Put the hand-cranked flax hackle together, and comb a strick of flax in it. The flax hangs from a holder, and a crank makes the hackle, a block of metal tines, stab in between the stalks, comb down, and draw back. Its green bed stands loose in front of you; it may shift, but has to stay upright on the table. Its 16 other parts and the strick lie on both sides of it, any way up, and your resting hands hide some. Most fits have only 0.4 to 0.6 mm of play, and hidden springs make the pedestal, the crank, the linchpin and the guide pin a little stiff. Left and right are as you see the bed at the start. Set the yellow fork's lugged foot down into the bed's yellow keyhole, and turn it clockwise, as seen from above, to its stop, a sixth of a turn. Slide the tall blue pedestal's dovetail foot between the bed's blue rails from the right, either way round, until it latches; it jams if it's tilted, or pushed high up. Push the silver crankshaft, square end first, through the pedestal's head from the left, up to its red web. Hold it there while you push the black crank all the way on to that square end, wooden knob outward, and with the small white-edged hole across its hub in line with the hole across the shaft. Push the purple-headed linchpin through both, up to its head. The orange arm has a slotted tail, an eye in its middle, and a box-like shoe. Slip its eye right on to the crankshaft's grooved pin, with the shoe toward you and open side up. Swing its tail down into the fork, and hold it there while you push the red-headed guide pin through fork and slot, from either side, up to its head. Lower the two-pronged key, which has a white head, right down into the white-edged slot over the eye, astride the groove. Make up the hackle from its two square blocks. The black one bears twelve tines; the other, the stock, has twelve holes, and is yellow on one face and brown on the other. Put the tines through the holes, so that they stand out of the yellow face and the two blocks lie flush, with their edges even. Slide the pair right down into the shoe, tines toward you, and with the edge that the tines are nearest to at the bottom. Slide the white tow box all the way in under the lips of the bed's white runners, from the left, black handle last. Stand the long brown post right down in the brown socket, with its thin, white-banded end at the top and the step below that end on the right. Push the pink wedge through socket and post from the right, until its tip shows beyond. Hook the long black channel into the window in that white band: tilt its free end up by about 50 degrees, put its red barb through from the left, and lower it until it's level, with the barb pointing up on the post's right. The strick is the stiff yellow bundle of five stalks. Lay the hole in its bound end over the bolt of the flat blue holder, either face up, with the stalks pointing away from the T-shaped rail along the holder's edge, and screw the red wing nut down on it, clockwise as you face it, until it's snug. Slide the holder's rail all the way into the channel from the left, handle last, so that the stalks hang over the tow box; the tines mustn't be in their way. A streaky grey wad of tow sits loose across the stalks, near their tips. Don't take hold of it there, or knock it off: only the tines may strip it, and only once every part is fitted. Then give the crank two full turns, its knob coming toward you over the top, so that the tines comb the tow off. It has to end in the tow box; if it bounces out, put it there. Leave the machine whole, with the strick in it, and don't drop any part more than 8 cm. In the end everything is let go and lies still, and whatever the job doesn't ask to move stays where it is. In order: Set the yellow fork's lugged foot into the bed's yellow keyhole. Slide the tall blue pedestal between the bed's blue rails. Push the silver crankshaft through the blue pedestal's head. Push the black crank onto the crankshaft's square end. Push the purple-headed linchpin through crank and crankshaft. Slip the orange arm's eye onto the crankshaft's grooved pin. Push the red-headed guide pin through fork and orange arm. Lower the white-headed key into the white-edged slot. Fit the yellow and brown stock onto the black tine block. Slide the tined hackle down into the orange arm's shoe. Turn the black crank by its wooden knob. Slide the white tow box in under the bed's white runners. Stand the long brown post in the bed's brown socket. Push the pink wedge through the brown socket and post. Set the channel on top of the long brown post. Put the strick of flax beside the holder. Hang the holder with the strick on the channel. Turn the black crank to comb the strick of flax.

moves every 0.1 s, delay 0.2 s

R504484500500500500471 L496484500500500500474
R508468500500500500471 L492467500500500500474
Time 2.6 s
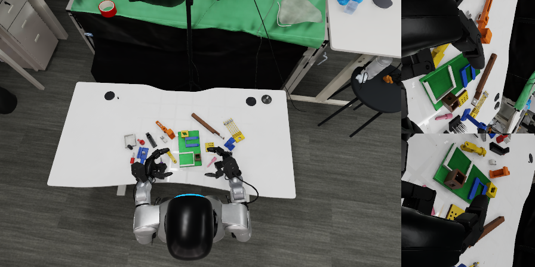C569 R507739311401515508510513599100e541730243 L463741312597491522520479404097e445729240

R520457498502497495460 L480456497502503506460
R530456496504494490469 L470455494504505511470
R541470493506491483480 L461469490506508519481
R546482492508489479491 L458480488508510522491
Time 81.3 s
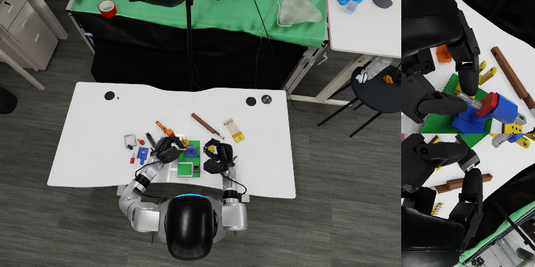C569 R507750329428560534502453588017e529734254 L476753329568573497486509401009e431721269

R485497502502498499490
R487497502
R490497502
R492496502
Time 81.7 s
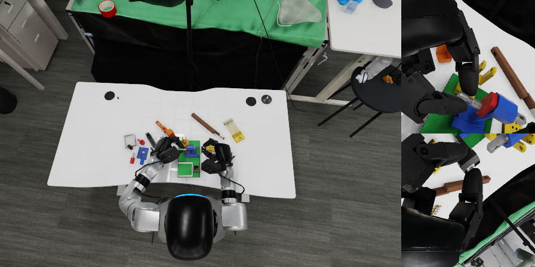C569 R505750329428560535502452588017e528734254 L476753329568573497486509401009e431721269

R493496502
R494496501
R494496501
R494496501502498499490
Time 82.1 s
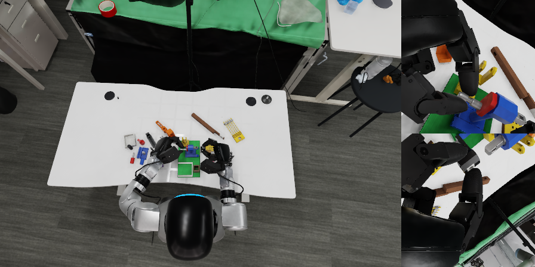C569 R504750329428561535502453588017e528734254 L476753329568573497486509401009e431721269

R495497501
R497498501
R498498501
hold
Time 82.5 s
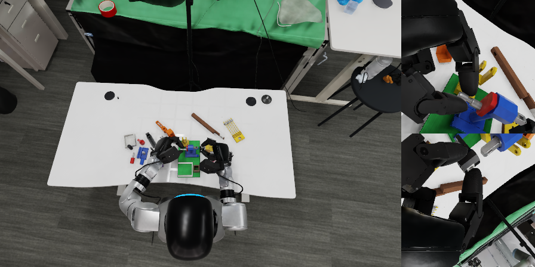C569 R503749329428561534501451587017e528734254 L476753329568573497486509401009e431721269

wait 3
Re503500500 Le500500499
R497500500
R494499500499500501490
R496499501e500500500 Le500500499
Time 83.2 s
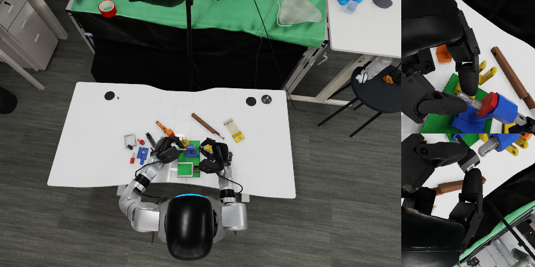C569 R502749329428561534500451587017e528734255 L476753329569573497486509401009e431721269

R496499500
R495500500
R497500500e501500500 Le500500500
R495500500
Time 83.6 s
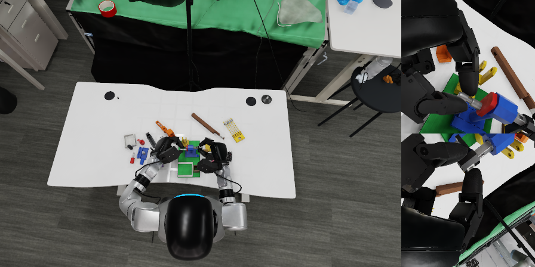C569 R501749330428561534500452587017e528734255 L476753329569573497486509401009e431721269

R495500500
R497500500e502500500 Le500500500
R495500500
R492500500
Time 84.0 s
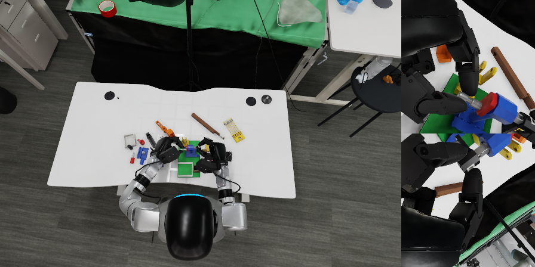C569 R500749330428561534501452587017e528734255 L476753329569573497486509401009e431721269

R491500500
R494500500e500500500 Le500500500
R493500500
R495500499e503500501 Le500500500
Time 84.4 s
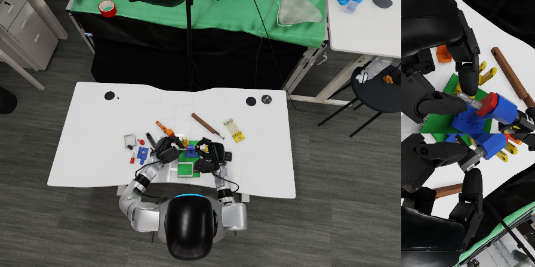C569 R498749330428560534501452588017e528734255 L476753329569573497486509401009e431721269

R494500500
R493500500
R495500500
R497500500
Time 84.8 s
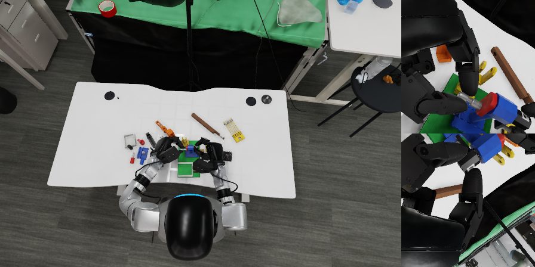C569 R496749330428561534501452588017e528734255 L476753329569573497486509401009e431721269

R497500499
R497500499
R497500499
R497500499
R498500499
R498500499
R498500499
hold
R499500500
R500500500
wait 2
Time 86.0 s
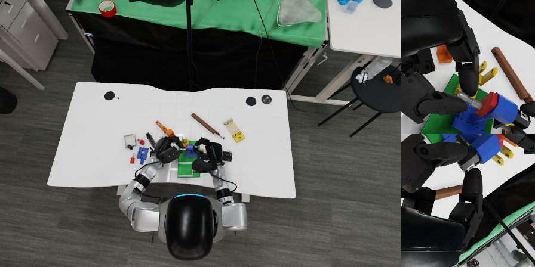C569 R496749330428561535501452588017e528734255 L475753329568573497487509401009e431721269

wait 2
R501500500500500500534 L501500500500500500518
R501500500500500500534 L501500500500500500518
R501500500500501500526 L501500500500500500512
R506502502499503499517 L496500502501498501509
R506502502499503499512 L496500502501498501507
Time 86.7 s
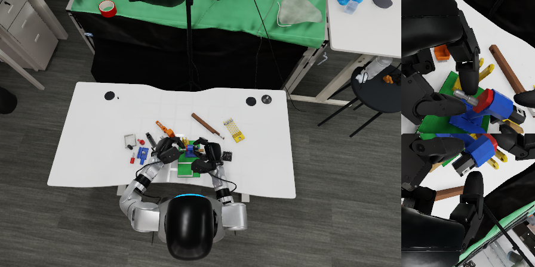C569 R494748329427560533499451587033e528734255 L477753328569572496485508401014e432721269

R505501501500502499509 L496500502501498501506
R503500501500501500507 L497501501500499501506
R502501500500501500506 L498501500500499501505
R501501500500500500505 L499501500500499500505
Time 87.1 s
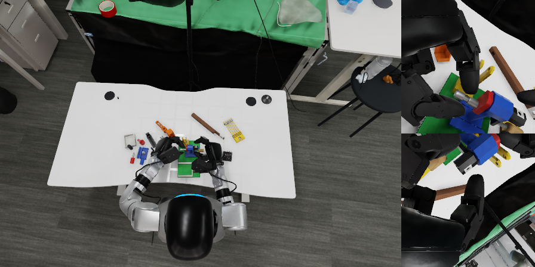C569 R495748330428560534501452587039e528734255 L476752328569572497486509401016e431721269

R500501500500500500505 L499500500500500500505
R503498498500500500505 L496502501500500500505
R506496496500500500505 L493505502500500500505
R507493496500500500505 L492506502500500500505
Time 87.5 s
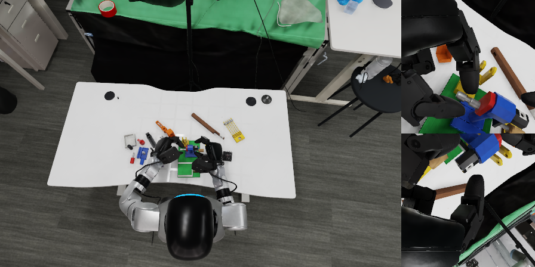C569 R496749330428560535501452587040e528734255 L476753329568573498487509401017e431721269

R506494498500500500505 L493505501500500500505
R505494498500500501505 L494503501500501500505
R506495497500500501505 L494504501500501500505
R506494497500500501505 L493505502499500500505
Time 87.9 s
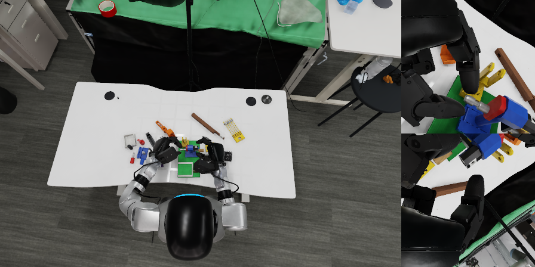C569 R498747329428561534501451587040e529734254 L473754329568573498487509401017e431721269

R505495498500500501505 L495503502500500499505
R503497499500500501505 L497501502500500499505
R502499499 L499499501500501499505
L500499501500501499505
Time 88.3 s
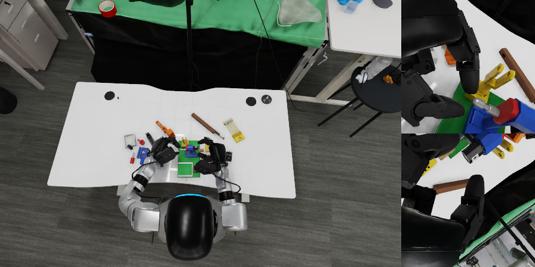C569 R499745328428560535501451587040e529734253 L471756329568573498487509401017e431721269

L501499501500500499505
L501499501500500500505
L501499500500500500505
hold
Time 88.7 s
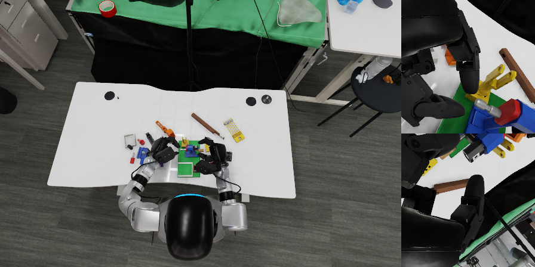C569 R500745328428560535501451587040e530734253 L471756329568573497486509401017e431721269

hold
hold
hold
L490500495506506507505
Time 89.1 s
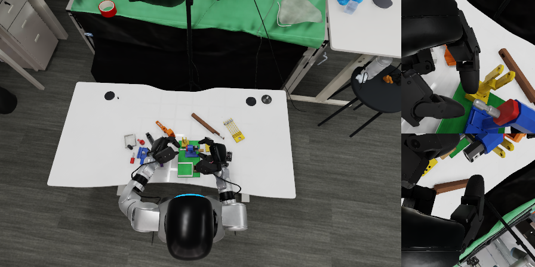C569 R500745328428560534501451587040e530734252 L471756329568573497486509401017e430720269

L479501491512512514505
L474501487517518519506
L475502485517519520506
L474502484517519521506
L473502484517519521506
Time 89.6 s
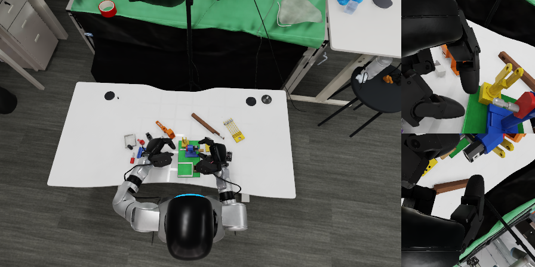C569 R500745328428560534501451587040e530734252 L463755326553585501468521408018e425716267

L475503484517519520506
L477504484517519520506
L481507484516518521506
L485508485516518521506
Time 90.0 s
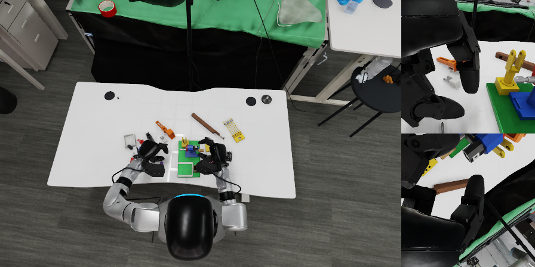C569 R500745328428560534501451587040e530734252 L454755321531595511442528424019e420711265

L493510485517518520505
L496512485517518521505
L499513486517518521505
L500513487517518522505
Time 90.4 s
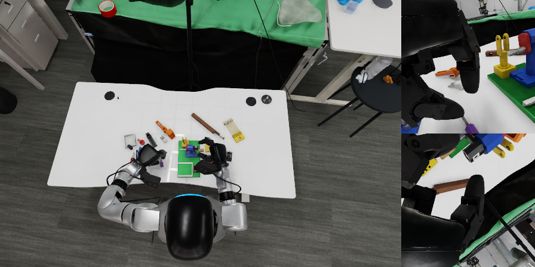C569 R500745328428560534501451587040e530734252 L451758316512596526420525445020e418708263

L500513487518517521505
L500513487518517521505
L500512488516516520505
L500511489515515519505
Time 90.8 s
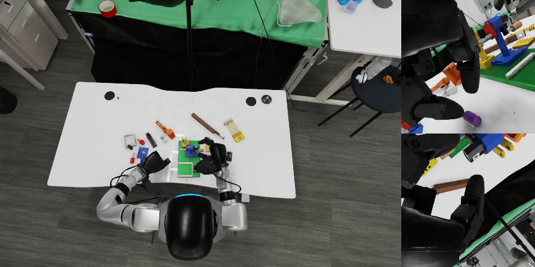C569 R500745328428560534501451587040e530734252 L452762312497589545406512469020e417708260

L499508492509509512505
L498505495504504506505
L499504496500501501505
L499504496499500501505
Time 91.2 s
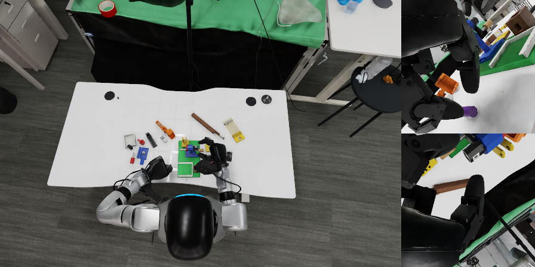C569 R500745328428560534501451587040e530734252 L453764310490581558402501482020e417709259

L498504496499499501505
L497504496499499501505
L498503498499500500505
L499502499499500500505
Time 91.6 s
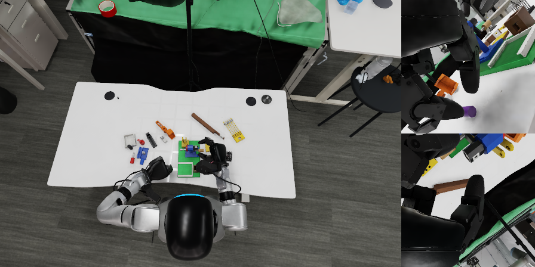C569 R500745328428560534501451587041e530734252 L452764309490581558402500482020e417709259

L499502499499500500505
L500500499500500500505
L500500500500500500505
L499505503500500500505
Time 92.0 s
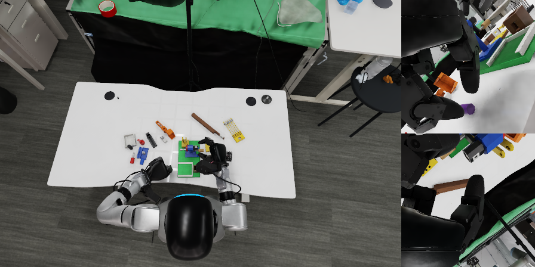C569 R500745328428560534501451587041e530734252 L452765309490581557402500482020e418710259

L499511507500500500505
L498512509500500501505
L496512507500500501505
L496510506499500501505
L497509506500500501505
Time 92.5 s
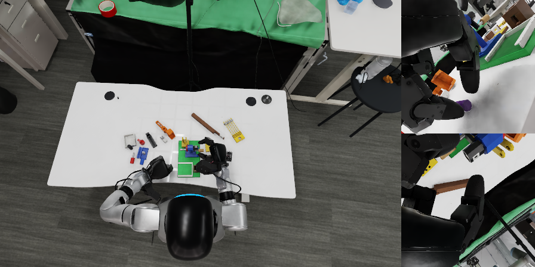C569 R500745328428560534501451587041e530734252 L452768312490581557402501482020e419712261

L498505504500500501478
L498505501499500501478
L497504499499499502488
L496504499498499502491
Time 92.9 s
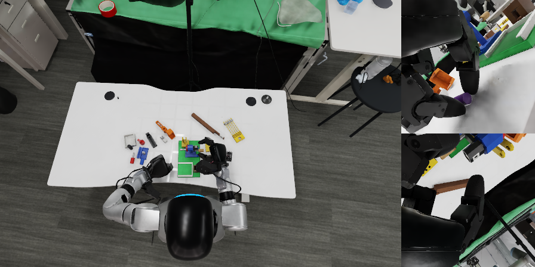C569 R500745328428560534501451587041e530734252 L453769313492581558401503483013e421713262

L496504499498499502491
L496504499498499502491
L496494499499499502491
L496485499499499503491
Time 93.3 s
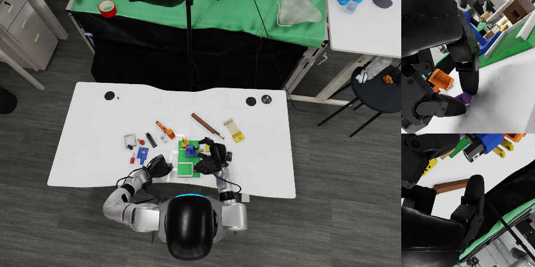C569 R500745328428560534501451587041e530734252 L453769313493581558401503484013e420712262

L498478499
L503474501
L503483501
L502492501
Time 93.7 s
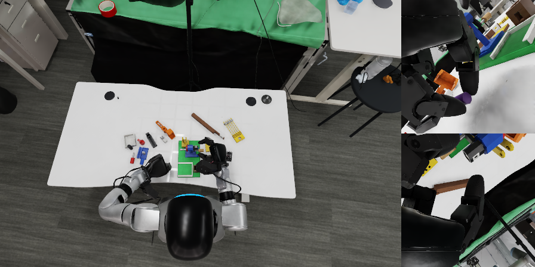C569 R500745328428560534501451587041e530734252 L451764313489581557401498483013e418709262

L501497501
L499498501
L500498501
L499498502
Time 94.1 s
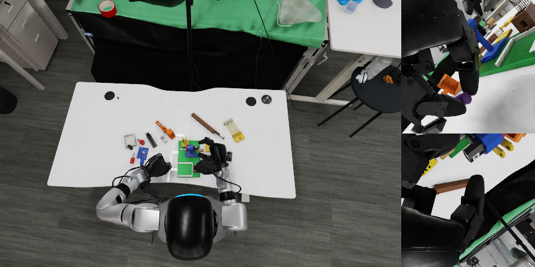C569 R500745328428560534501451587041e530734252 L452762313489581557401499484013e417708261

hold
hold
hold
R507501497497495492500 L503483499494494494491
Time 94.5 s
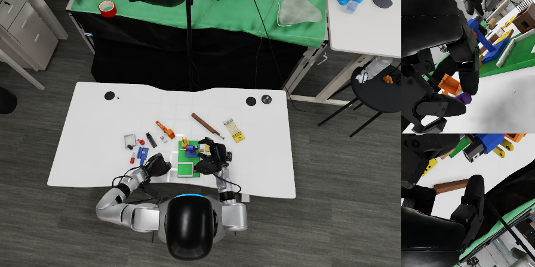C569 R500745328428560534501451587041e530734253 L452762313489581557401499483013e417707261

R513502494493489484500 L507466499488490489491
R519502493492486479500 L513451497482486484491
R519501493492486479500 L517445497480485482491
R520501493492486479500 L518441497479484480491
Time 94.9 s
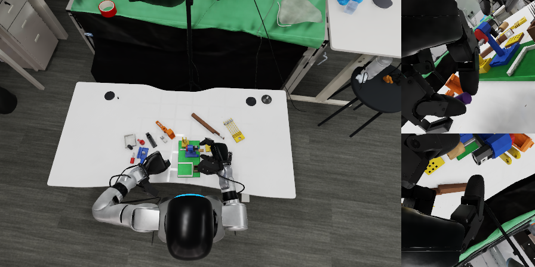C569 R503746326434572522484458590041e535733254 L452753313491588546404505472013e415702260

R520501494492486478500 L518440498479484480491
R521501494492486478500 L517440497479483480491
R521501494492486479500 L516440498480483480491
R519501494493487481500 L517445500480482480491
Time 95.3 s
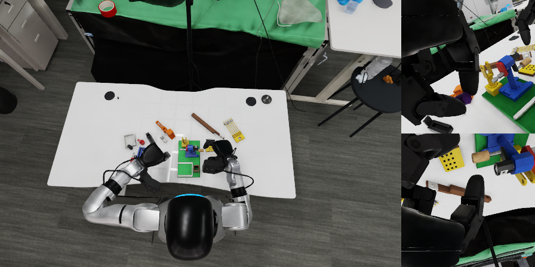C569 R510747323454589503458475587041e543730258 L457733312503598522414514450013e412692260

R517501495494489483500 L518450503480482480491
R510500498496494491500 L522471510479482481491
R505498501499498496500 L525490516478482482491
R503498503 L529509522478481483491
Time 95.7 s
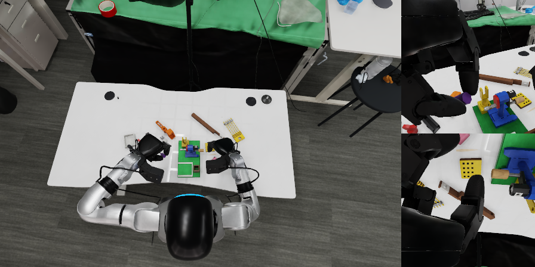C569 R515748320474596490442493581041e549728262 L463715313524597501431518430013e413690264

R504498504 L528520524477480484491
R504497504 L528525527477480485491
R504497504 L528524529478480486491
R504498504 L529523530479480486491
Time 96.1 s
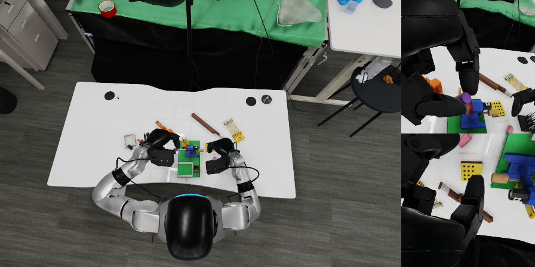C569 R514748320474596489441493580041e549727262 L476719320548586483450510414013e419700275

R503498503 L529522530480480486491
R503499502 L527521529481481486491
L525519528483483487491
L515518519489488492491
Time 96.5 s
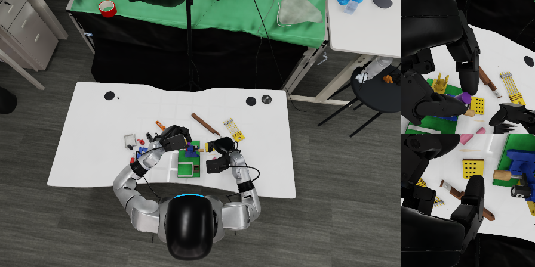C569 R515747321474596490442493581041e549727263 L488728329568569474470493405013e431710283

L507517511495492496491
L502510505500496499491
L503502503
L502498503
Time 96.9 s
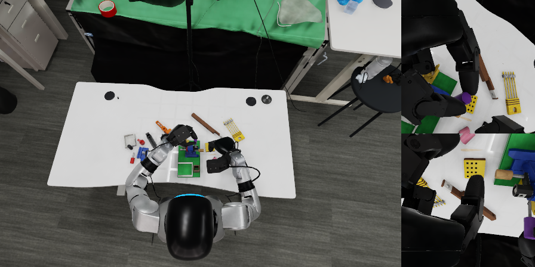C569 R516747321475596490442493581041e549727263 L492735333576559474480483403013e438714285

L502497502
L502497502
L502497502
L502497502
L502497502
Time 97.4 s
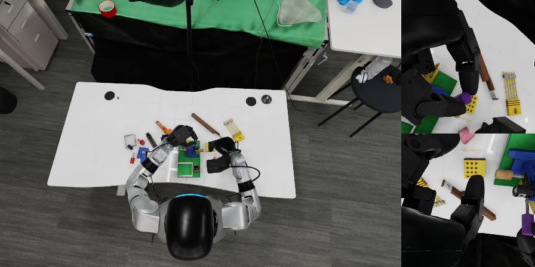C569 R516747321474596490442493581041e549727263 L492735333576560475481484403013e438715284

L501498501
hold
hold
hold
